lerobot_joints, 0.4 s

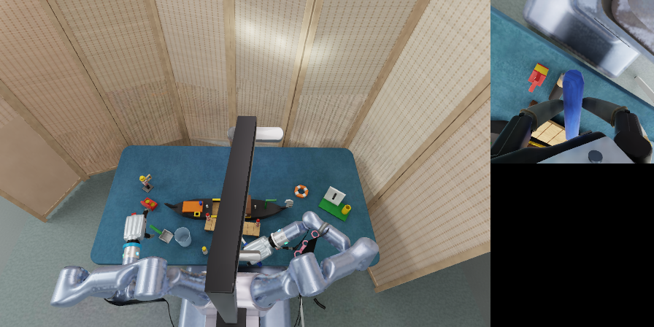R joints 22 -85 60 -105 -53 -65 -108, 143 -90 129, 10 7 -99, -56 83 0, 17, tips 3 78 130, 5 120 137, -7 87 84, -25 86 81, -44 91 80. L joints 5 -67 -2 -112 87 91 23, 274 377 172, 46 -27 -85, 89 20 42, 98, tips -1 38 136, -2 153 144, 11 83 87, 29 83 82, 48 89 80. Camera -164 -31 1333, 55 0 -83, 2 -100 2
{"right_j1.pos": 22.0, "right_j2.pos": -85.1, "right_j3.pos": 60.2, "right_j4.pos": -104.5, "right_j5.pos": -53.3, "right_j6.pos": -65.2, "right_j7.pos": -107.9, "right_grip.pos": 17, "right_thumb_x.pos": 2.8, "right_thumb_y.pos": 78.1, "right_thumb_z.pos": 129.9, "right_index_x.pos": 5.2, "right_index_y.pos": 120.3, "right_index_z.pos": 136.6, "right_middle_x.pos": -6.9, "right_middle_y.pos": 86.8, "right_middle_z.pos": 83.7, "right_ring_x.pos": -25.1, "right_ring_y.pos": 86.3, "right_ring_z.pos": 80.8, "right_little_x.pos": -44.3, "right_little_y.pos": 90.8, "right_little_z.pos": 80.1, "left_j1.pos": 5.1, "left_j2.pos": -67.0, "left_j3.pos": -2.1, "left_j4.pos": -112.0, "left_j5.pos": 87.2, "left_j6.pos": 90.8, "left_j7.pos": 22.5, "left_grip.pos": 100, "left_thumb_x.pos": -1.5, "left_thumb_y.pos": 37.9, "left_thumb_z.pos": 136.1, "left_index_x.pos": -2.1, "left_index_y.pos": 152.8, "left_index_z.pos": 144.1, "left_middle_x.pos": 11.1, "left_middle_y.pos": 82.8, "left_middle_z.pos": 86.9, "left_ring_x.pos": 29.0, "left_ring_y.pos": 83.5, "left_ring_z.pos": 82.3, "left_little_x.pos": 47.8, "left_little_y.pos": 89.5, "left_little_z.pos": 80.0}

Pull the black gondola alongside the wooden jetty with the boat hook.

{"right_j1.pos": 22.1, "right_j2.pos": -84.8, "right_j3.pos": 60.2, "right_j4.pos": -104.7, "right_j5.pos": -53.1, "right_j6.pos": -66.4, "right_j7.pos": -108.6, "right_grip.pos": 0, "right_thumb_x.pos": 2.9, "right_thumb_y.pos": 77.8, "right_thumb_z.pos": 130.0, "right_index_x.pos": 5.3, "right_index_y.pos": 119.7, "right_index_z.pos": 136.4, "right_middle_x.pos": -6.9, "right_middle_y.pos": 86.8, "right_middle_z.pos": 83.7, "right_ring_x.pos": -25.1, "right_ring_y.pos": 86.3, "right_ring_z.pos": 80.8, "right_little_x.pos": -44.3, "right_little_y.pos": 90.8, "right_little_z.pos": 80.1, "left_j1.pos": 5.1, "left_j2.pos": -67.0, "left_j3.pos": -2.1, "left_j4.pos": -112.0, "left_j5.pos": 87.2, "left_j6.pos": 90.8, "left_j7.pos": 22.5, "left_grip.pos": 100, "left_thumb_x.pos": -1.5, "left_thumb_y.pos": 37.8, "left_thumb_z.pos": 136.1, "left_index_x.pos": -2.1, "left_index_y.pos": 152.8, "left_index_z.pos": 144.1, "left_middle_x.pos": 11.1, "left_middle_y.pos": 82.8, "left_middle_z.pos": 86.9, "left_ring_x.pos": 29.0, "left_ring_y.pos": 83.5, "left_ring_z.pos": 82.3, "left_little_x.pos": 47.8, "left_little_y.pos": 89.5, "left_little_z.pos": 80.0}
